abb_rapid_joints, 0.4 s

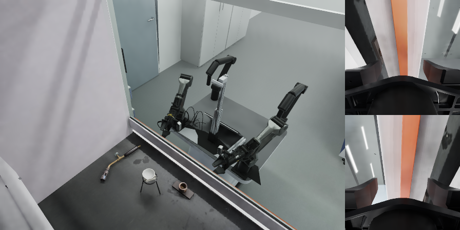R joints 22 56 -12 -1 -34 -89, 279 -185 138, 93 37 -8, -7 -4 -100, 85. L joints -17 47 -9 0 -27 90, 264 212 130, 95 -30 -11, 10 -5 99, 85. Camera 889 480 1155, -53 -50 -69, -69 73 0
T_ROB_R: MoveAbsJ [22.4,55.8,-11.7,-0.5,-33.9,-89.3], vmax, fine, tool0;
T_ROB_R: g_MoveTo 85.4;
T_ROB_L: MoveAbsJ [-16.7,47.1,-8.8,0.5,-26.7,90.1], vmax, fine, tool0;
T_ROB_L: g_MoveTo 85.2;

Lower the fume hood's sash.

T_ROB_R: MoveAbsJ [23.0,40.5,-11.9,3.5,-13.7,-93.4], vmax, fine, tool0;
T_ROB_R: g_MoveTo 85.8;
T_ROB_L: MoveAbsJ [-16.5,30.3,-10.7,3.4,-4.6,87.1], vmax, fine, tool0;
T_ROB_L: g_MoveTo 85.4;
